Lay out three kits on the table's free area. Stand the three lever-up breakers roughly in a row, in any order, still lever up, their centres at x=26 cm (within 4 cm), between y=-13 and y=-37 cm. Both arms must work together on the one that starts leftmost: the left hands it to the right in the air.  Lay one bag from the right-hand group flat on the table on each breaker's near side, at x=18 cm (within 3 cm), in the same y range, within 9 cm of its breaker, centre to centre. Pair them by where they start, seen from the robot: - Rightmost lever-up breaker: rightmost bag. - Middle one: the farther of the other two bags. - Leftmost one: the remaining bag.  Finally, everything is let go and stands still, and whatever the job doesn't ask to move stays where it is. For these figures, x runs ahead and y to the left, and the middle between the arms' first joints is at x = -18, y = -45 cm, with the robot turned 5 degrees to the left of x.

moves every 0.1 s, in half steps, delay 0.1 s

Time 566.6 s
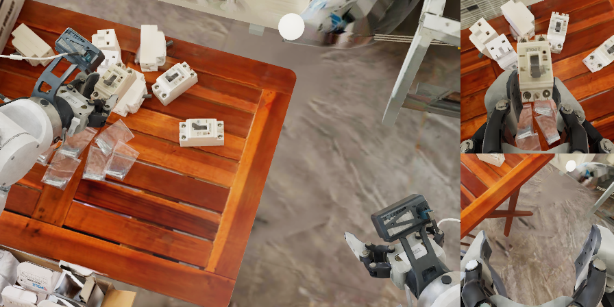C570 R551733309460551576588499547098e566718185 L451744362548564560578500437036e396698250

R466512505501480502500 L530506465500522500490
R468512506501480502493 L528506465500522500490
R452514508503470503494 L540506451500532500490
R466512505503480501500e536488520 L530506463500522500490
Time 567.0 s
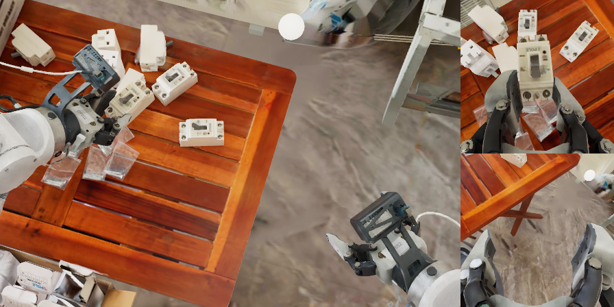C570 R541736310445549568577500563089e570717190 L459745353559564549564500423036e394697249

R468512506501480502493e541486522 L530506465500524500490
R451518506503470501493 L540506451500534500490
R466512507502480499500 L529506467500522500490
R466514505501480502493e534484533 L529504467500522500490
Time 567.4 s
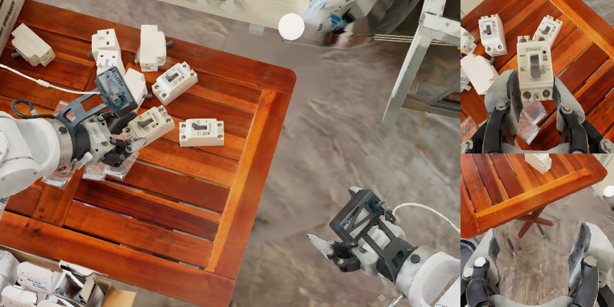C570 R534738311435547559567499574082e575715196 L465747345566564538550500413036e393696249

R451516506501470504494e539478548 L541504452500532500490
R470516504499480498500 L529504467500522500490
R466512507500480500493 L527504468500522500490e487482519
R451516506501470504494e517482556 L539504453501532502490e486476528
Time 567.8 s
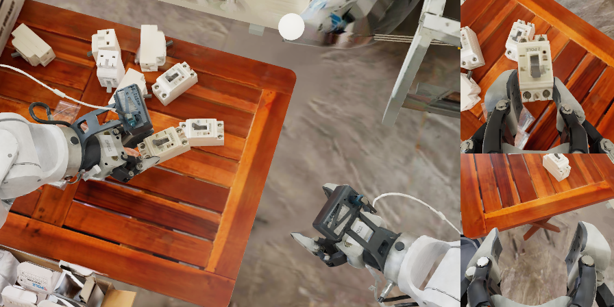C570 R526741311425546548553500585074e580712203 L471747338573564526533500406036e392694251

R466512507501480502500e527478544 L528506463501524502490
R470516506499480498493 L530506465500524500490
R455518505501472502493 L537506454500532500490
R465510508501480502500e534458556 L531502466500522500490e493476530
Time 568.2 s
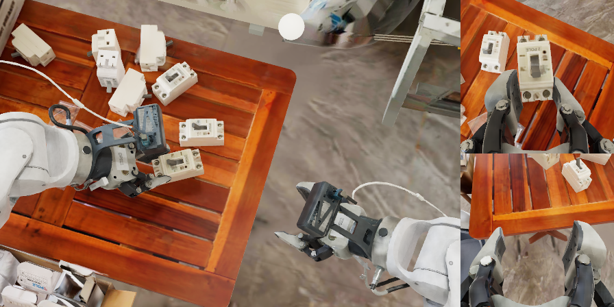C570 R516742312416542534537500593066e583708213 L478748329576564510513500401036e391691255

R478516503499482498493e532454557 L528502471500518500490e488470534
R472516503500478500494 L524508465501524502490
R470518504499478498500 L530506463500524500490
R482512504499488498500 L518504479500514500490
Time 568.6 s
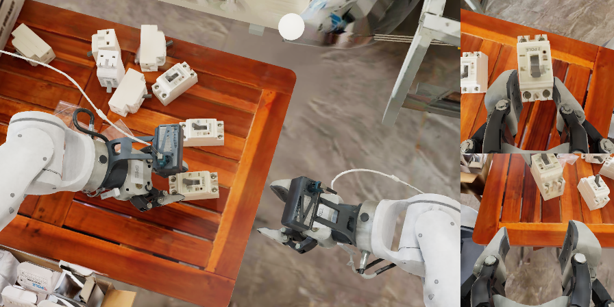C570 R510745313411541522524500597060e587700224 L483749322576564499499500400036e391688260

R485510501501490497494 L518500484500512500490e496476527
R484510501500488500494e500470538 L515502482500512500490e494470532
R484506503500488500500e499468540 L511504484501512502490
R491508503501492497500 L510504486499510503490
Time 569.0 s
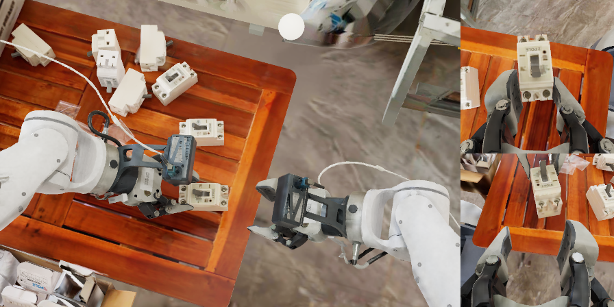C570 R507746313410540515517500599055e586695232 L486749319576564493491501400036e391685264

R490508501499494498500 L511502488500508500490
R487506500500494500500 L511502488500508500490e498476524
R491504503500492500500 L510502486500508500490e497470528
R492506501500492500500e493476530 L505504490501508502490
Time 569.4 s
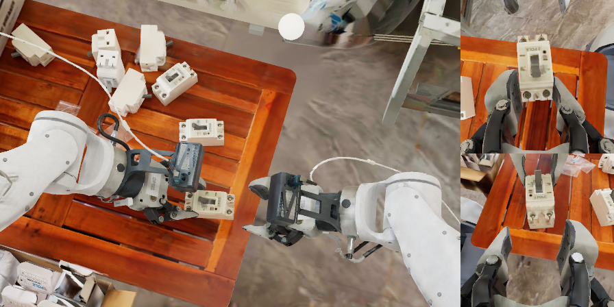C570 R504747313409540511512500599055e585692236 L489749317576564489485500401036e391683267

R496506501 L504502492
R500504500
hold
hold
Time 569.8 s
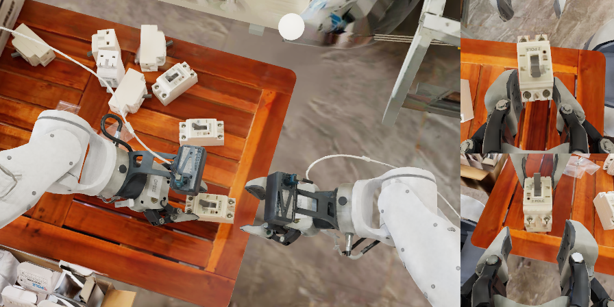C570 R504747314409540510510500599055e583690240 L489749316575564488484500401036e391682268

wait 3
R485510505500498500500
R473518507500496500500
R474518504
R480512503e484484522
R482508502e489480523
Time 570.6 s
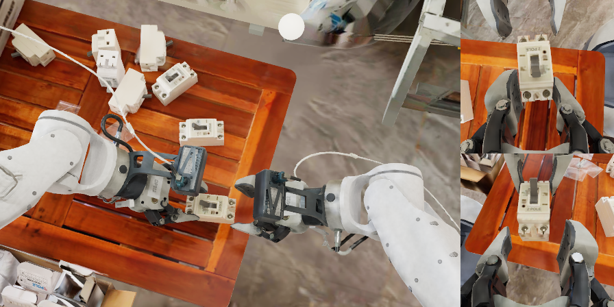C570 R499750315408539509510500600055e580689242 L489749316576564488484500401036e391682268

R485508499499496496500
R485504501
R488500502
R487502500
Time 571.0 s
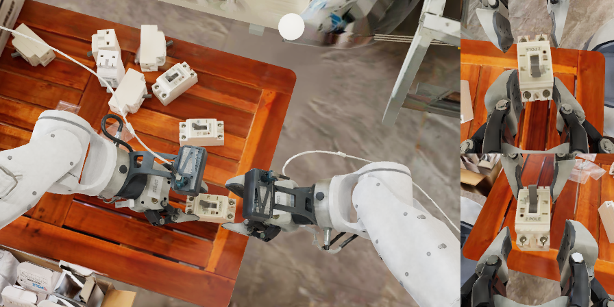C570 R496751315409541507508500600055e578687245 L489749316576564488484500401036e391682268

R487502500e494484515
R485500501e493480517
R496504499501496497460
R497502499502498499460
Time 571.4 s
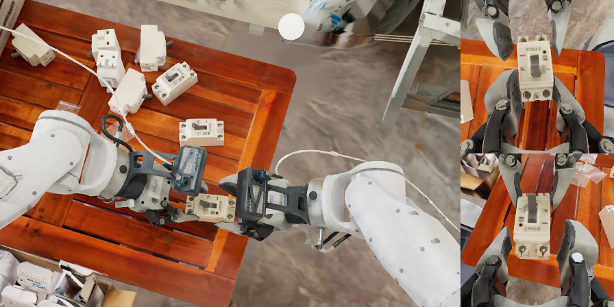C570 R494750315409540507508500600042e577685247 L489749316576564488484500401036e391682268

R502502499500500500460
R503500501500502500464
R503500501500502500464
R503500501500500500464
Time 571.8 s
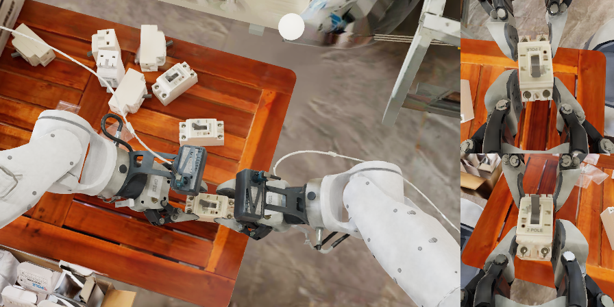C570 R494751315409540507507500600036e577685247 L489750316575565488484501401036e391682268

hold
R503502503
R501502504
hold
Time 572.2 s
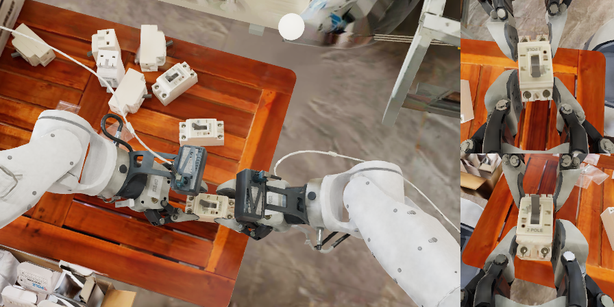C570 R494751315409540506507500600036e577685247 L489749316575564488484500401036e391682268

hold
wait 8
L500500500500500500515
L500500500500500500515
L500498500500500500513
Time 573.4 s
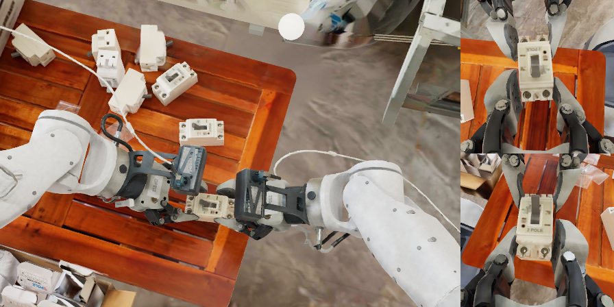C570 R494751315409540507508500600036e577685248 L489749315576564487483500401047e391681269

L495502504e495476516
Re503482509 L474482511501496502500e475458515
Re504480511 L449462517502496506500
R503502497 L457466517503496503500
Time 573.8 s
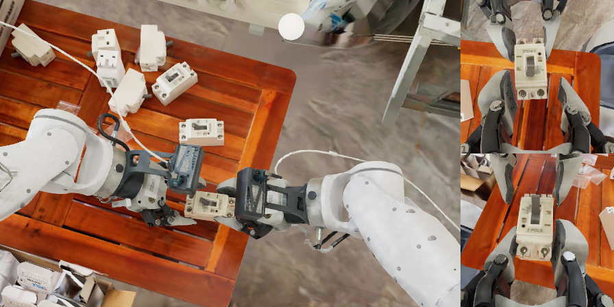C570 R494751315409540507508500600036e577684248 L485745316576564488485499401050e388677270

R505508503500510500490 L477482525504482505500
R510516509500522500490 L486490532501466508500e475474494
R516528509498528501490 L489500531501464508500e480480492
R513528508499532503490 L494508527501466510500
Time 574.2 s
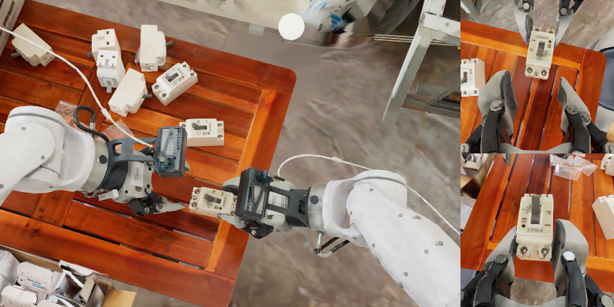C570 R496754318411541520521499598036e580685245 L482742322574567503504500400050e383672268

R515530508499532503490 L499512523499464509500
R513528506499532503490e520516472 L500510525499464509500
R514528510500532500490 L501510527499464509505
R515532506498532501490 L505510528498462507505
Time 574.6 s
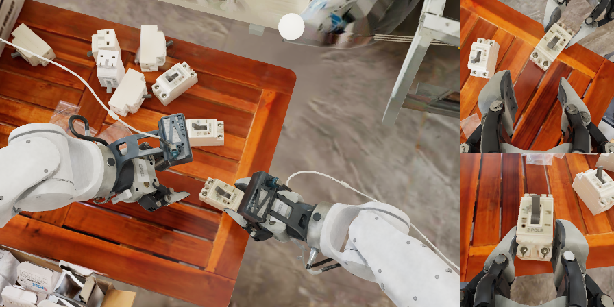C570 R500760322419540542545499589036e584689240 L483744327566572521530500405051e383673267

R512538504499528503490 L504510526497462505505
R508540504499522503490 L504510524497464505500
R504532501498512501490 L503510527496464508500
R499522498 L504510526496464508500
